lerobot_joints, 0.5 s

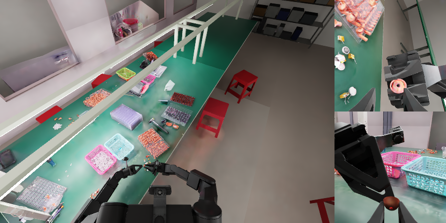R joints -37 15 74 -71 -30 26 -27, 374 131 84, 10 99 13, 99 -11 4, 14. L joints -1 -40 -21 99 98 -12 -36, 367 168 91, 49 -84 -24, -27 -40 87, 27. Camera -76 -22 1215, 66 -1 -75, 1 -100 1
{"right_j1.pos": -36.8, "right_j2.pos": 15.4, "right_j3.pos": 73.7, "right_j4.pos": -71.1, "right_j5.pos": -30.3, "right_j6.pos": 26.4, "right_j7.pos": -27.2, "right_grip.pos": 14, "left_j1.pos": -0.9, "left_j2.pos": -40.5, "left_j3.pos": -21.2, "left_j4.pos": 99.4, "left_j5.pos": 98.1, "left_j6.pos": -11.7, "left_j7.pos": -36.0, "left_grip.pos": 27}

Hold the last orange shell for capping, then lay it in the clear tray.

{"right_j1.pos": -36.2, "right_j2.pos": 17.6, "right_j3.pos": 73.9, "right_j4.pos": -73.0, "right_j5.pos": -30.3, "right_j6.pos": 26.2, "right_j7.pos": -27.4, "right_grip.pos": 9, "left_j1.pos": 14.4, "left_j2.pos": -41.4, "left_j3.pos": -30.3, "left_j4.pos": 96.8, "left_j5.pos": 76.0, "left_j6.pos": -8.8, "left_j7.pos": -44.2, "left_grip.pos": 27}
